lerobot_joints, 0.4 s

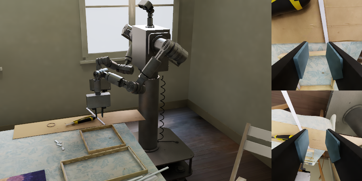R joints 124 -115 57 76 17 -99 -54, 372 -58 99, 5 40 -92, -98 -14 -12, 31. L joints -125 -99 146 -73 -24 100 37, 442 180 79, 0 0 -100, -100 6 0, 31. Torso joints 43. Base. Camera 778 1835 864, -32 -88 -34, -94 34 0
{"right_j1.pos": 124.2, "right_j2.pos": -115.0, "right_j3.pos": 56.8, "right_j4.pos": 75.5, "right_j5.pos": 16.5, "right_j6.pos": -98.6, "right_j7.pos": -53.7, "right_grip.pos": 38, "left_j1.pos": -124.6, "left_j2.pos": -99.1, "left_j3.pos": 145.6, "left_j4.pos": -72.6, "left_j5.pos": -23.8, "left_j6.pos": 99.7, "left_j7.pos": 36.9, "left_grip.pos": 38, "t1.pos": 43.4, "forward.pos": 0.0, "left.pos": 0.0, "turn_left.pos": 0.0}

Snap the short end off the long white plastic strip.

{"right_j1.pos": 122.0, "right_j2.pos": -114.9, "right_j3.pos": 53.1, "right_j4.pos": 74.2, "right_j5.pos": 22.9, "right_j6.pos": -91.4, "right_j7.pos": -40.9, "right_grip.pos": 36, "left_j1.pos": -123.1, "left_j2.pos": -109.2, "left_j3.pos": 145.9, "left_j4.pos": -66.1, "left_j5.pos": -18.0, "left_j6.pos": 99.5, "left_j7.pos": 19.3, "left_grip.pos": 37, "t1.pos": 43.4, "forward.pos": 0.0, "left.pos": 0.1, "turn_left.pos": 0.0}
